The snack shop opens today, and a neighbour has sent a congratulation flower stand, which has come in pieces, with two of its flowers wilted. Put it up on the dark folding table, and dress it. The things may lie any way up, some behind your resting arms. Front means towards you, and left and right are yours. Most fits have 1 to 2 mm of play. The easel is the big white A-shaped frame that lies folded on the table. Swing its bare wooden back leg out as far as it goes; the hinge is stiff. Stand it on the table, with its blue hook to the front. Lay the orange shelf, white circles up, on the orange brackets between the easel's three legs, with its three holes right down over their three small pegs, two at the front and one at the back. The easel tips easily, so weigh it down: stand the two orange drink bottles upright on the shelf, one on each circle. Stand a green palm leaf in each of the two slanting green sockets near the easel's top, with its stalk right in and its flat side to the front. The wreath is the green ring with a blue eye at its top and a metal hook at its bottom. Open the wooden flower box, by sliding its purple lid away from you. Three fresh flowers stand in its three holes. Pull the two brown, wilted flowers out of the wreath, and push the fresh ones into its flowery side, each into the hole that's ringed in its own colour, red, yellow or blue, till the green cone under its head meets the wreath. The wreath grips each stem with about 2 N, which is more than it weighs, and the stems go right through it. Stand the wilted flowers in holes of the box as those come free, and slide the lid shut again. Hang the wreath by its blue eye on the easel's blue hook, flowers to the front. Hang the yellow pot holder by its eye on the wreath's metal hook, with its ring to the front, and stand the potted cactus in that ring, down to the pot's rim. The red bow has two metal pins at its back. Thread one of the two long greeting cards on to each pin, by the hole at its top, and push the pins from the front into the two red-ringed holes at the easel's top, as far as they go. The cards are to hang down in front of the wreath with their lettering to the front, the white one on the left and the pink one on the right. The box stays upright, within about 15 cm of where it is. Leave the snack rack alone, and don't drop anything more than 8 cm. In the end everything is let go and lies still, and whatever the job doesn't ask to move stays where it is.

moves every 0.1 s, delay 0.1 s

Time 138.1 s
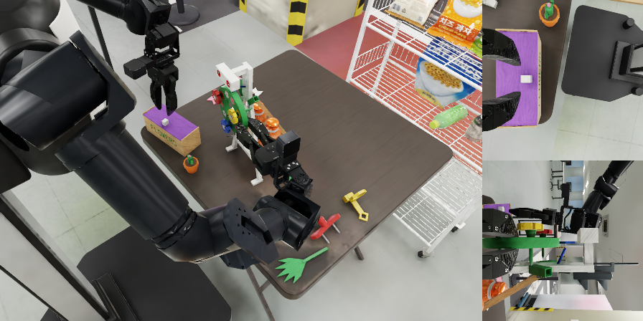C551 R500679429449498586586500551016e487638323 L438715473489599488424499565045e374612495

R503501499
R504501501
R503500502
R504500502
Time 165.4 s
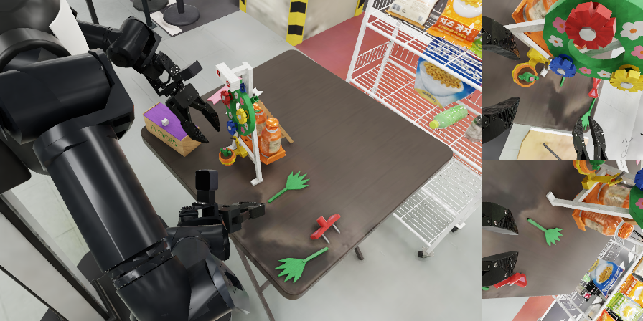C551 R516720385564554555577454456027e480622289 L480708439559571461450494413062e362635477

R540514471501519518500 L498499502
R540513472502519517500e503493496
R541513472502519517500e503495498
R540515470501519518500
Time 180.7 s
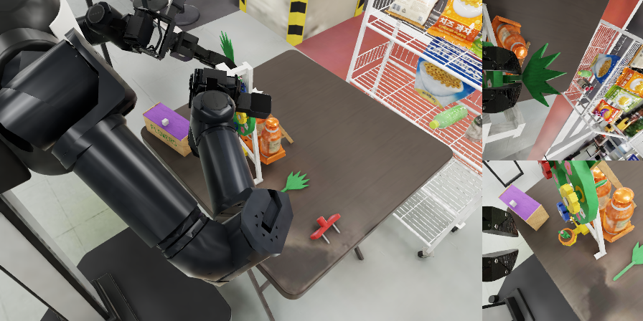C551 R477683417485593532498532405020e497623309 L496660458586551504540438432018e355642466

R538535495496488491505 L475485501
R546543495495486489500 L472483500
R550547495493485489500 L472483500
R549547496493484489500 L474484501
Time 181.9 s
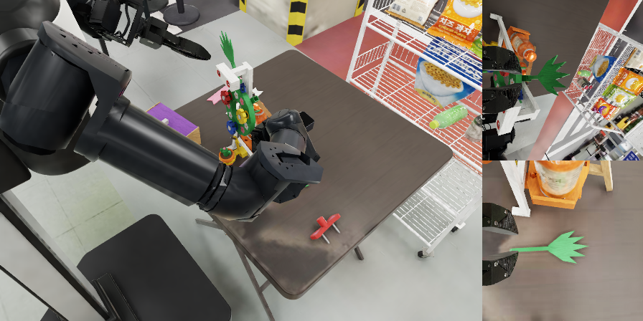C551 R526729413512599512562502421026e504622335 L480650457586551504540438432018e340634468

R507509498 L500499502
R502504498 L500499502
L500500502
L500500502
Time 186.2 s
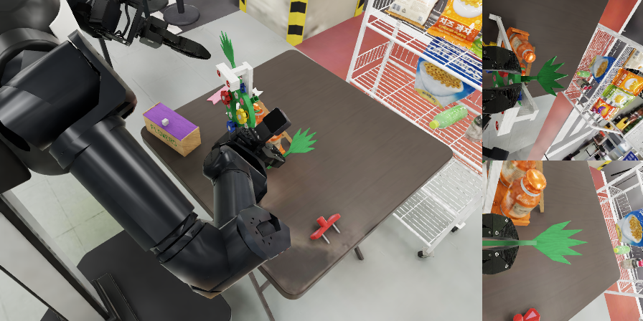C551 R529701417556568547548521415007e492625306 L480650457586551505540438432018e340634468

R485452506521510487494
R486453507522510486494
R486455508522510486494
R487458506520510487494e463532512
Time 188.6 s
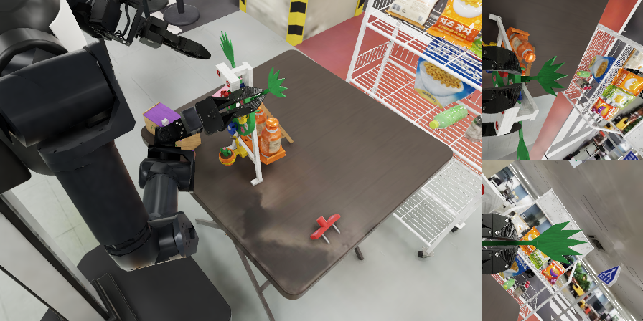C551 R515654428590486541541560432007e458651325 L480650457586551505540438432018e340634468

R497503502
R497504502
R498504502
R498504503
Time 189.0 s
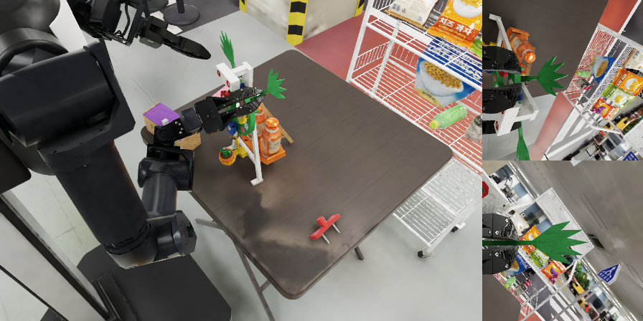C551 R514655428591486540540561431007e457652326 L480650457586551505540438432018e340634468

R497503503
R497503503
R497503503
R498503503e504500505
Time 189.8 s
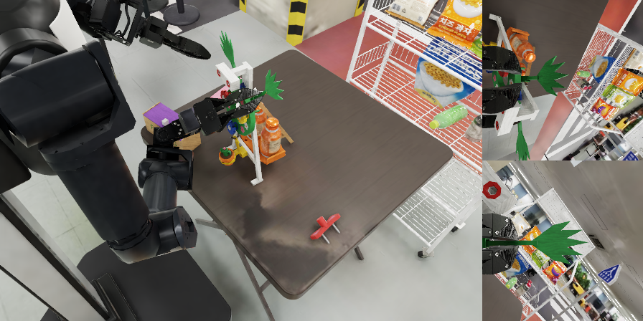C551 R513658430590486540540561431007e458652329 L480650457586551505540438432018e340634468

R498504503
R498504503
R498504503
R498504503
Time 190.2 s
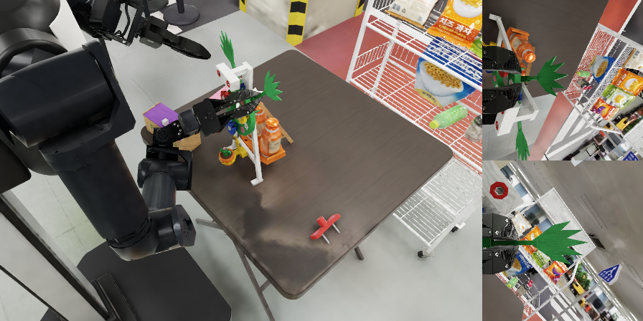C551 R513659431590486540540561431007e457652330 L480650457586551505540438432018e340634468

R497505504e504500507
R497506504e505500508
R497506505
R497506504
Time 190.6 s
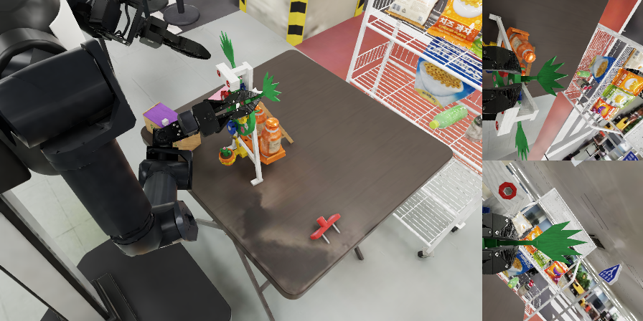C551 R512661432590486540540561431007e458653333 L480650457586551505540438432018e340634468

R497505504
R498505504
R498504503
R499502501
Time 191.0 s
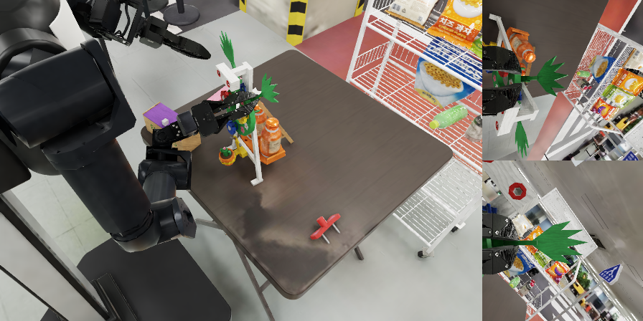C551 R511663433590486540540561431007e457653335 L480650457586551505540438432018e340634468

hold
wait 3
R499501501500500500514
R499501501500500500512
R498501500500500500510
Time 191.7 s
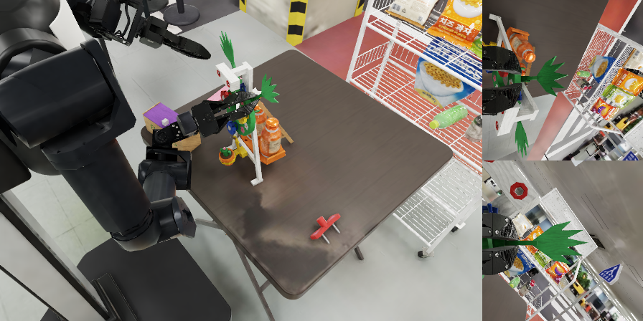C551 R511663433591486540540561431011e456653335 L480650457586551505540438432018e340634468

hold
R488501495 L499512508502499502538
R478503490e494501493 L497524517503498504538
R469504483e488501487 L495540526504496507531
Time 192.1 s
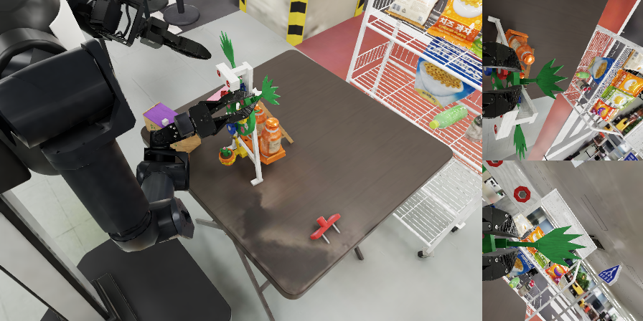C551 R508663432591486540540560431018e455653334 L479652460585552506542440432033e340634468

R465502479 L494548532506496509514
R479515471504501507521 L493552534506496510505
R497526467507503512521 L494551536507495510500
R517535469510504516516 L494551536507495510500e509509494
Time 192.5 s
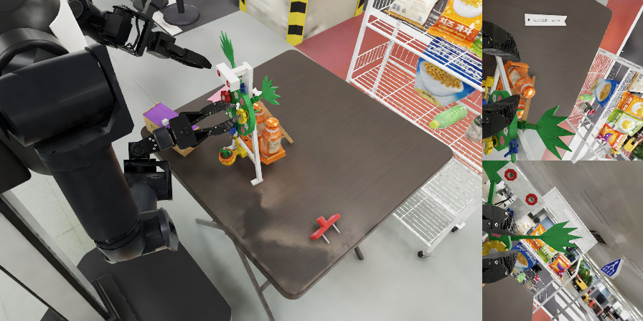C551 R499667423592490538535566433027e451653329 L477671473578561516553452430056e340634468

R529542471512504519507 L495551534506496509500e512511493
R536540474513504518500 L495551535506495509500
R535539476514504518500e517496494 L495551536506495510500
R534537477514504518500e508495479 L495551534506496510500
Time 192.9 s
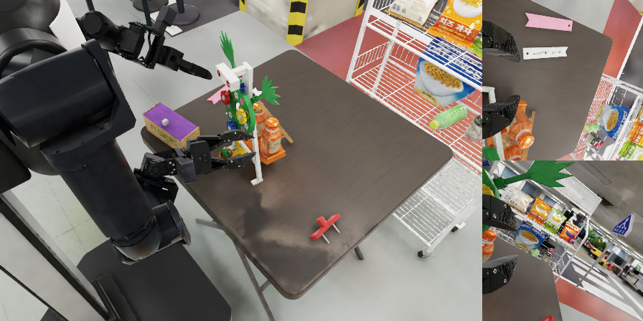C551 R510684411594509532512581443039e456653330 L475689486569568526562465430056e344637467

R533544472516505523500 L495550535506496509500
R539549467517506525500e501490457 L495551534506495509500
R543552466519507527500e494488451 L495551534506495509500e526513491
R544552463521508528500e493487452 L496549532506496509500
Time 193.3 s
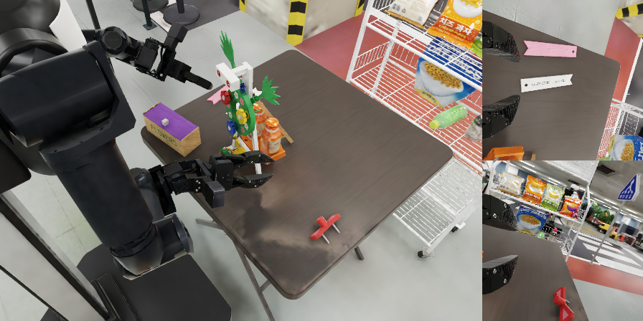C551 R524701402591529530486589457039e459650320 L472713502556574538571482432056e353641466

R547542463520508524500e498486460 L495547532506496509500
R545533467516508519500 L496538528505496507500
R539534471513506518500 L497532521504497506500
R533529476510505514500 L499523515503498505500
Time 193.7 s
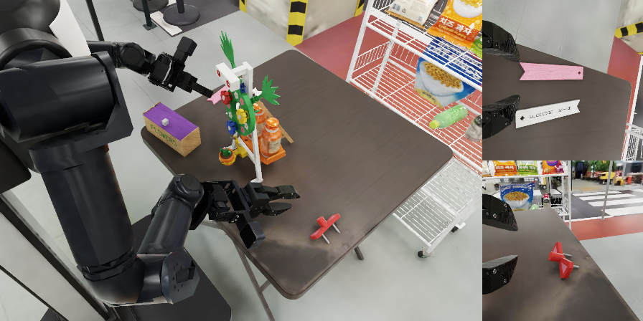C551 R540721390579552532451585483039e458645306 L470730515545576547576495435056e364644464

R530523476507505511500 L500517510502499503500
R519518485506503509500 L502507505
R517512487504502506500 L501503501
R509506493502501503500 L502500499
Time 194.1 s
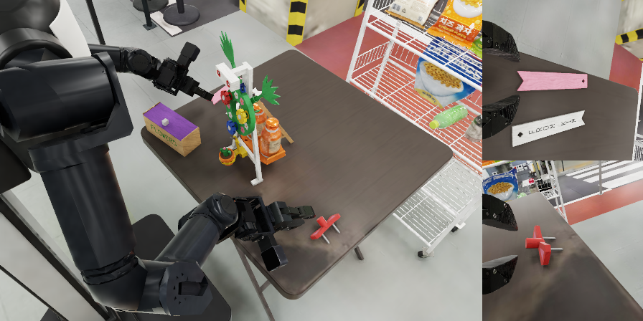C551 R549731382572561534437577495039e462643303 L469736519541577549577500436056e369645463

R504501496 L502500499
L502500498
L502500498
L502500498
L502500498
L502500498
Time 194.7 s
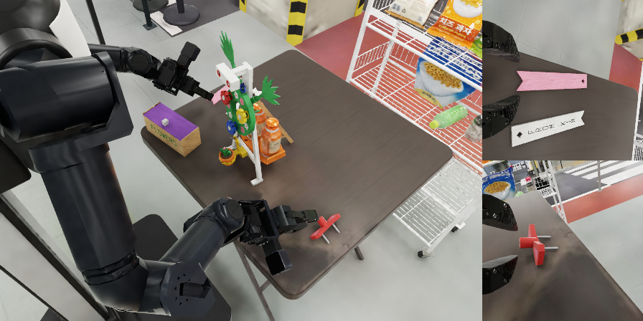C551 R550732381571562535436576496039e463643303 L469736519541577549577500436056e369645463

hold
hold
hold
R506504503
R511509505
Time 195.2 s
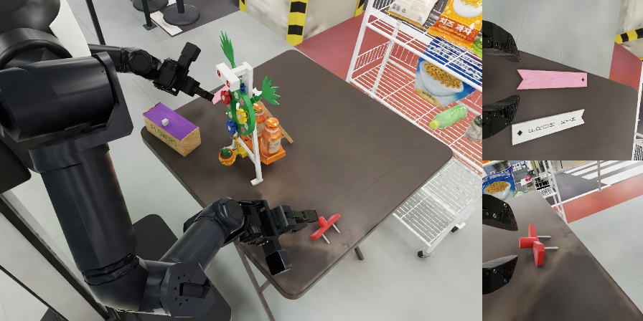C551 R551732381571561535436576496039e463643304 L469736518541577549577499436056e369645463

R514511507499500499500
R513512507
R510510506
R509508504
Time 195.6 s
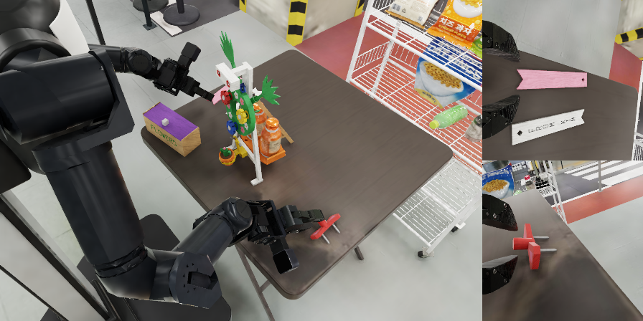C551 R556736383571561534436577495039e465644309 L469736518541577549577500436056e369645463

R506507503
R505505504
R505505504
R505505504
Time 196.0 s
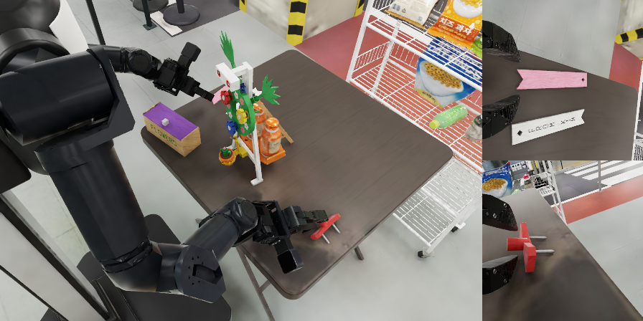C551 R559738384571561534436577495039e467645312 L469736518541577549577500436056e369645463

R505505503
R504506504
R503504503501500500461
R501502502501500500461
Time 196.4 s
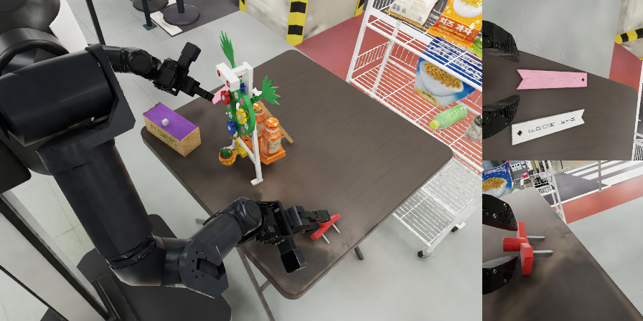C551 R561740385572561534437577495035e468646314 L469736518541577549577500436056e369645463

R500501501500500500470
R500501501500500500480
R500501501500500500480
R499500501500500500480
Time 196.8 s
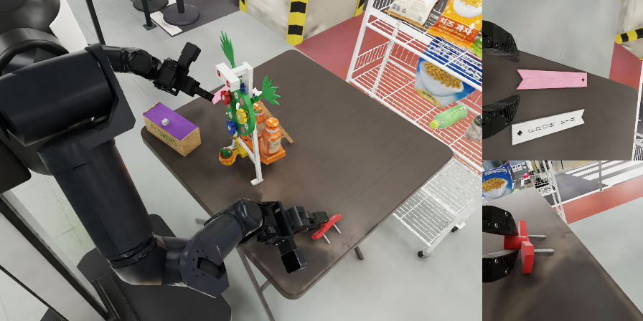C551 R561740386572561535437577496021e468646315 L469736518541577549577500436056e369645463

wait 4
L503505504
L506511507
L508513508
L508514508
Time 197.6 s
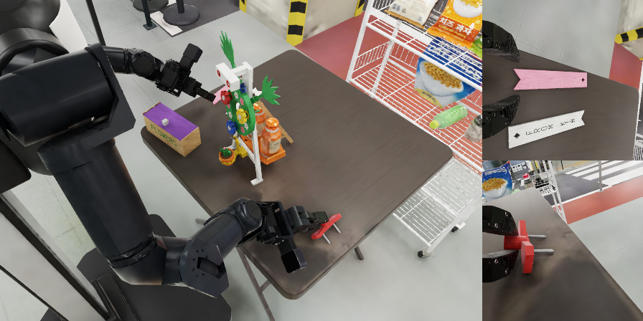C551 R561740386572561534437577496021e468646315 L471738520541577549577500436056e373645463

L506511507
L504508506
L503506505
L504505504
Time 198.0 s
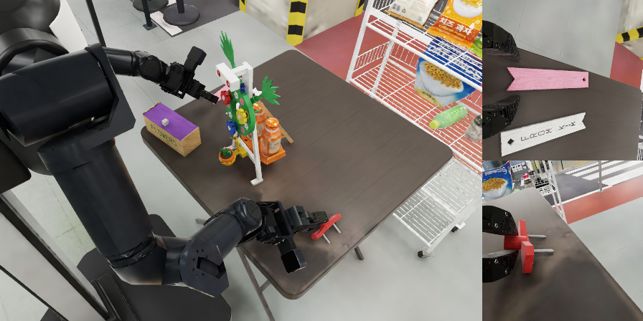C551 R561740386572561534437577496021e468646315 L473743523541577549577500436056e379645463

L504505503
L503506503
L503506504
L502506504
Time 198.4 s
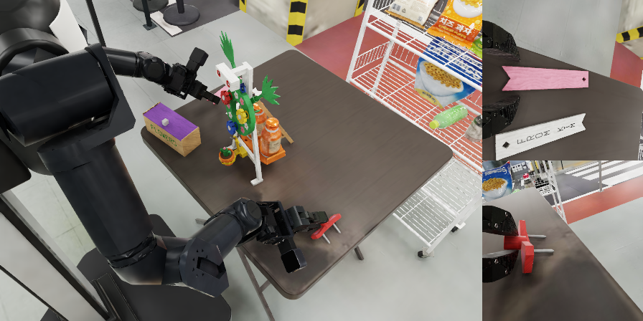C551 R561740386572561534437577496021e468646315 L475745524541577549577500436056e383644463

L502503502500500500460
L501501501500500501460
L501500500500500500460
L500502498499500500464
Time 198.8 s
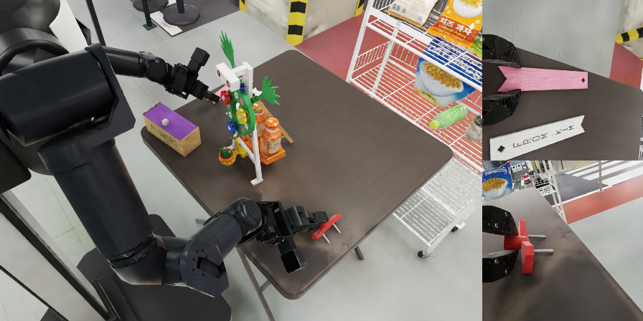C551 R561740386572561534437577496021e468646315 L476745525541576550577500436037e385644463

L499502498499500500464
L499502498499500500464
L499502498
L499502498
L499502498
L499502498
L499502499
L499502499
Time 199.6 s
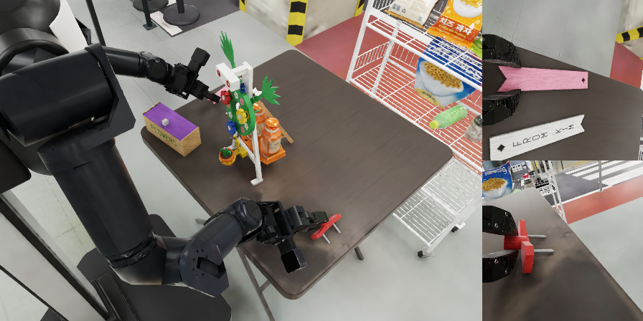C551 R561740386572561534437577496021e468646314 L476745525541577549577500436037e385644463

R500486500 L498487499
R499472500 L498473498
R492458504503491496490 L498456497501508494490
R481454509506482492490 L498448493502515488490
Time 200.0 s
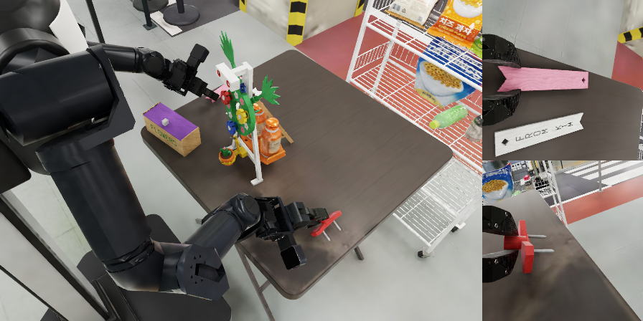C551 R560733386571560536437578495021e468643309 L475739523543577547576498435037e378643465

R471457507507477490490 L489447489502520486490
R466457510507474490490 L490446483501523484490
R466457509507473490490e506467464 L489444485502523483490
R467456509507474490490e508468472 L489445484502523483490e453475509
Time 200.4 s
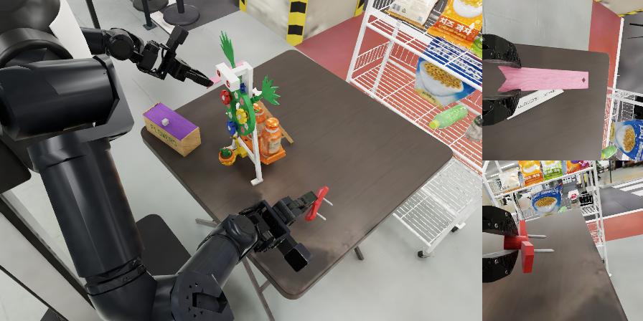C551 R548714391561545565453587484021e470631292 L473717518570564531551485416037e354636472

R467457507507475490490 L489445483502523483490e462476507
R468457508507474489490 L488445486502522483490
R468457509507473489490 L489445485502523484490
R469459507507474490490 L489447483502523484490
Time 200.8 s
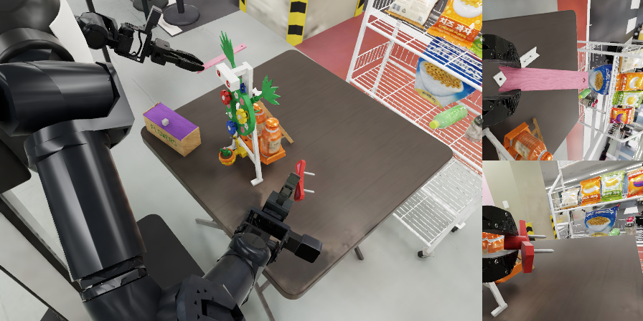C551 R533696395537529588474595480021e476619284 L469695509590543503515477404037e340627476

R470459507507475490490 L491449480502522483490
R470458508507475489490 L491453477502522484490
R470456508507474489490 L494454469502522484490
R470456508507474489490 L496453467503522483490e507509497
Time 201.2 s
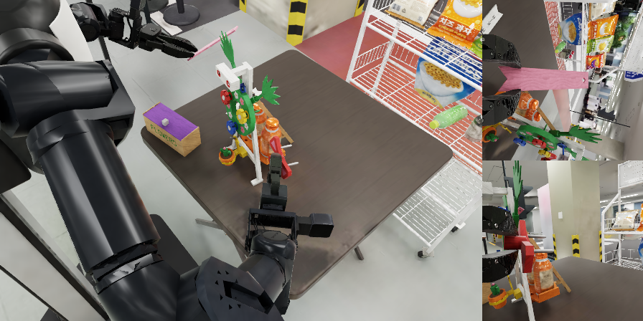C551 R519678399505515599496599485021e484610283 L465674498594520472476479405037e337623478

R472456509507474489490e513494508 L498455461502522483490e512514495
R471455509508474490490e512498510 L500456458501522483490
R473453510509475489490 L500455457502523482490
R472453511508475489490 L500455456502523482490
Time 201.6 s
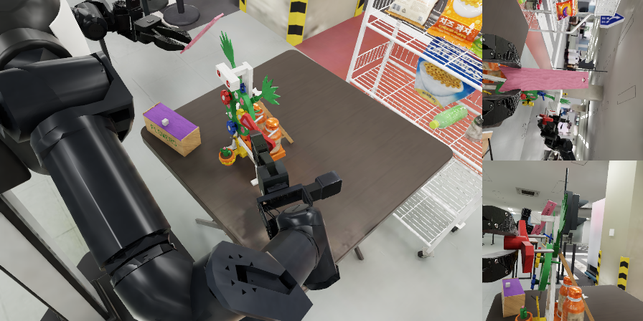C551 R505661402468507595514599498021e490607287 L463656481581499442442490419037e342627477

R469453511508474489490 L500457455501522483490
R469452511509474489490 L500456454501523483490
R469452511509474489490 L500458456501522483490
R469453510509474489490 L500460460501520484490
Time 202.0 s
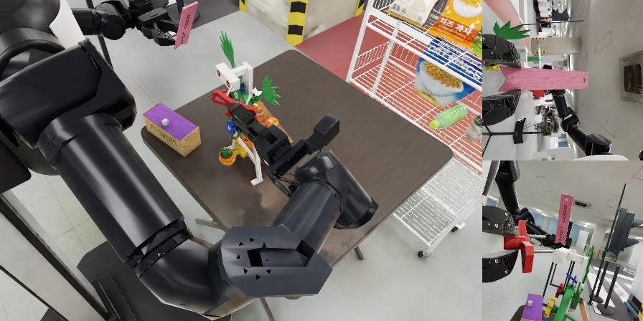C551 R492644405436505577527595516021e497608294 L462639462555483418418508443037e352632477

R469452510509474489490 L503474466501514488490
R468453510509473489490 L506484470501510492490
R468453509509473489490 L507497477501505496490
R468455509508474489490 L508503483
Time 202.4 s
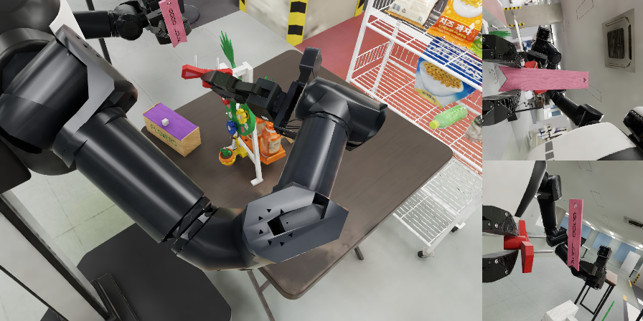C551 R478626408413509548530587538021e505609309 L463630449537477410411521459037e362636475

R472461507507477490490 L505504491
R475466506506480491490 L502502497
R482476504504486494490
R488483503503490496490e510479517
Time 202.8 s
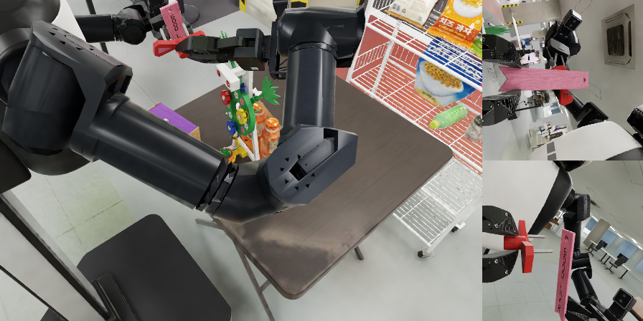C551 R467611411404517521526579555021e512604325 L465631446536477409411521460037e363637474

R495493501501496498490e506484506
R501498501
R502500500
hold
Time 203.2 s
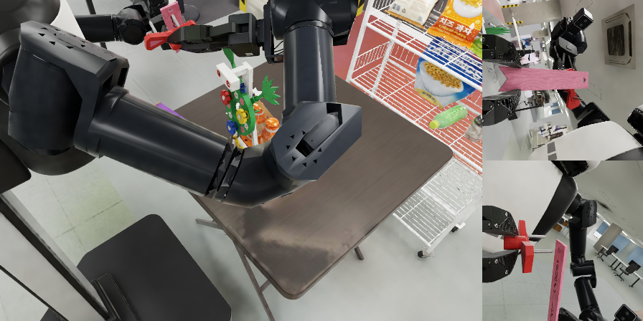C551 R465608412403519515524578558021e514600329 L465631446536477409411522460037e363637474

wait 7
L499500499499499500490
L499501497499498500490
L498503497499497501490
L497503498
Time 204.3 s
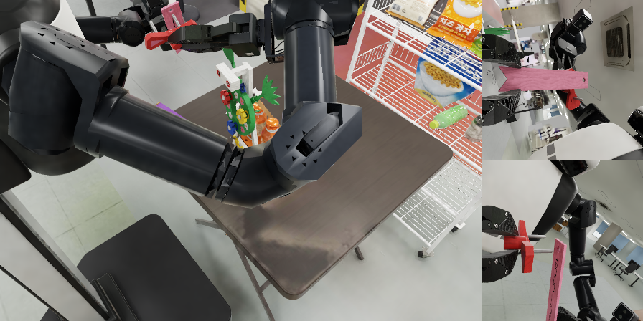C551 R465608412403519515525578558021e514600329 L465631445538476410412521457037e362637474

L498503497
L501503495
L501502496
L502503495
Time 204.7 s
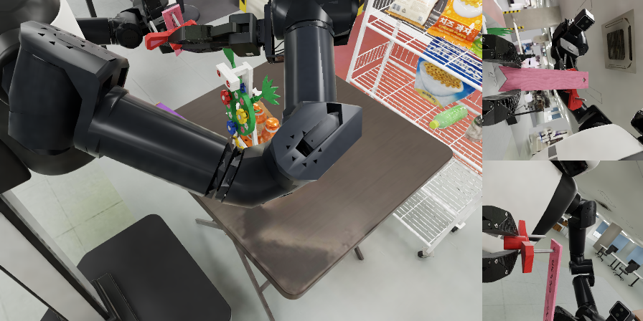C551 R465608412403519515525578558021e514600329 L465632443539477411413521456037e361638473

L503503495
L502503496
L502503496
L503504495
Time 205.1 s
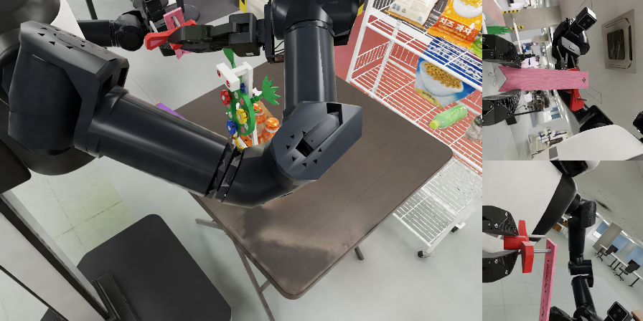C551 R465608412403519515524578558021e514600329 L466633442539476411413521456037e362638472

L502503495
L502503496
L502504495
L502503495
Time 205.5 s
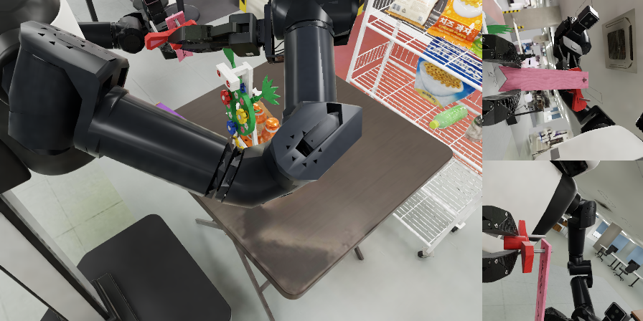C551 R465608412403519515524578558021e514600329 L467634440539476411413521456037e362639472

L502503496
L502504495
L502504495
L502503495
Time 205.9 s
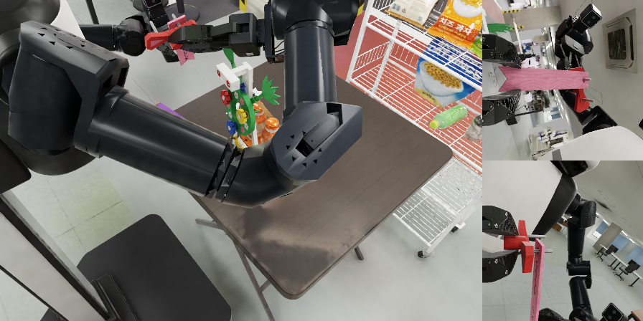C551 R465608412403519515525578558021e514600329 L468635438539476411413521456037e363640471

L503504495
L502503496
L500502498
hold
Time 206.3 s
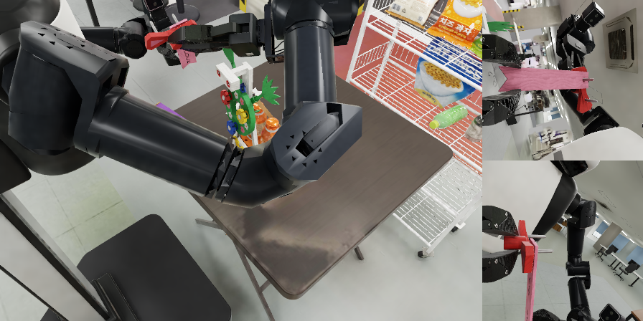C551 R465608412403519515525578558021e514600329 L469636437539476411412521456037e364641470

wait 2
L499501500500500500514
L499501501500500500510
L499500501500500500508
Re502491498
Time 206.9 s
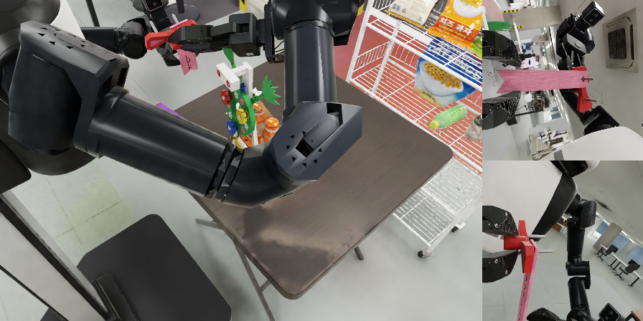C551 R465608412403519515525578558021e515599329 L469636436539476411413521456044e364640470

R500499500497500498490e504484501 L495503512
R502500499493500495490 L491506522
R501498499491499494490 L487506535
R500498500491499494490 L484503541
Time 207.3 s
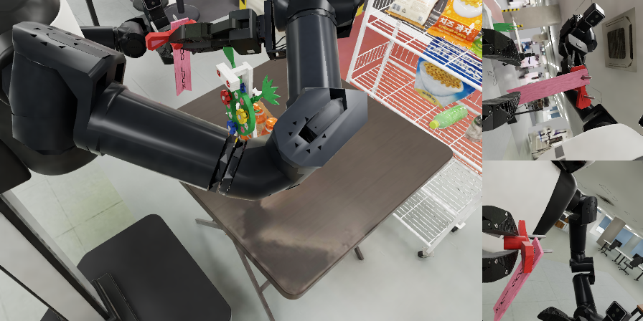C551 R466608411404524514528580553021e516595330 L466638442538476411412521457045e364640471

R499498500493499496490 L489512543507499500511
R499499499494500497490e504479504 L494521541513500499511
R499500499496500498490e503479500 L503530532521502499509
R502500500 L511536524526503499500
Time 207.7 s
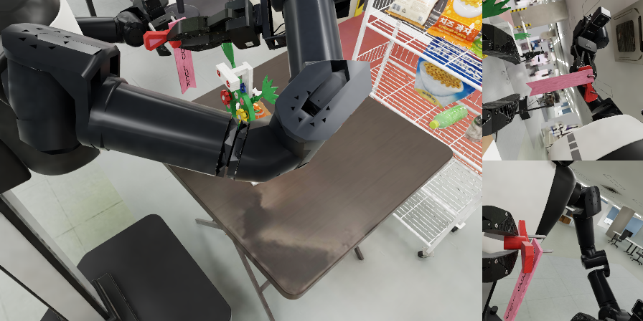C551 R465607411405531511532583545021e517589333 L461645457537488408412527461053e368636475

L514538519527503499500e534483517
L514540519527503499500e531481516
Re501490497 L512542520528504499500
Re501487496 L513540520528504499500
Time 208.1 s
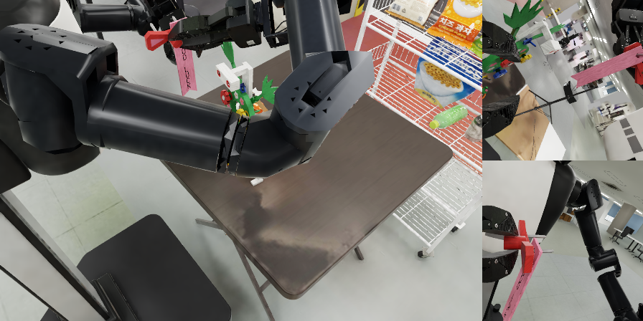C551 R465607411406532511533583544021e517586333 L466661465532524409411541479055e380631481

R502501500 L513539519528503499500
L513539520527503499500
L512539519527504499500e515482510
L513539519527504499500e508484510
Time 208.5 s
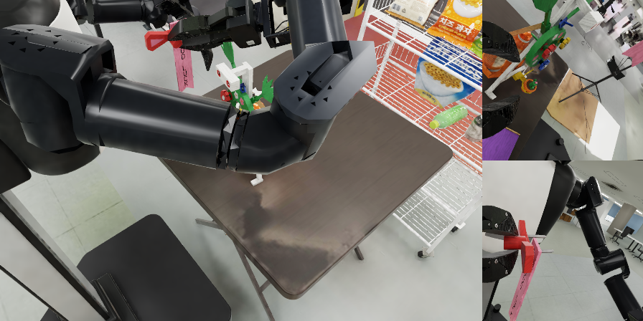C551 R466607411406532511533583544021e518583332 L472678472529558424412547502055e390626483

Re500491497 L508540522529504500500
Re500489497 L509540521528504499500
L510539519528505499500
L511539518528504499500
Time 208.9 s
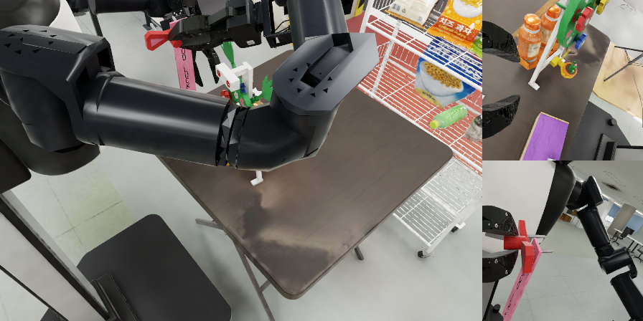C551 R466607411406532511533583544021e518580331 L476695480527583452413543526055e390622485

L511538518528504498500
L510539517527504499500
L510539517527504499500
Re500492498 L511539515527505499500
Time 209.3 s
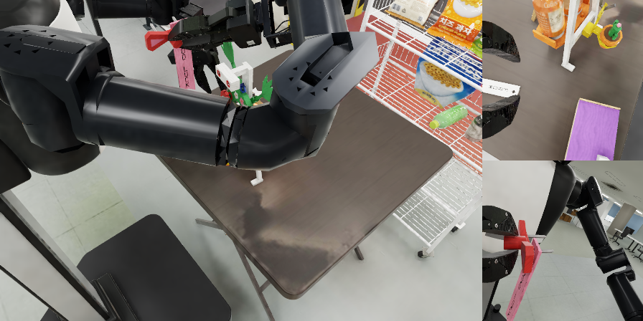C551 R466607411406532510533583544021e518580331 L481711490527595488416530545055e388625484

Re500491498 L511539513527505499500
L511539513527504499500
L509534510523504499500
L507530508519504500500
